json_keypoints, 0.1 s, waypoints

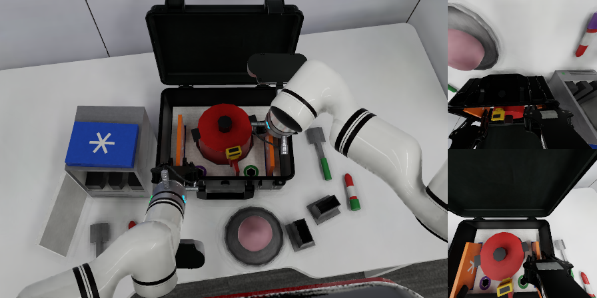R 473 -116 92, 34 -4 -94, -10 -99 0, 23. L 421 85 92, 71 -6 -71, 10 100 0, 24. Camera 107 26 827, 42 -5 -91, -11 -99 0
{"right": {"points": [432.7, -111.4, 205.1, 475.6, -94.8, 92.2, 471.3, -137.3, 92.4]}, "left": {"points": [336.4, 93.0, 177.1, 423.2, 106.9, 92.5, 419.0, 63.5, 92.3]}}

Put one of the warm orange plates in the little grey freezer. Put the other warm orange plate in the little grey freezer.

{"right": {"points": [431.8, -108.7, 203.3, 474.1, -104.2, 90.6, 472.1, -124.1, 90.8]}, "left": {"points": [337.4, 92.4, 176.0, 422.9, 94.3, 91.3, 420.9, 74.3, 91.2]}}
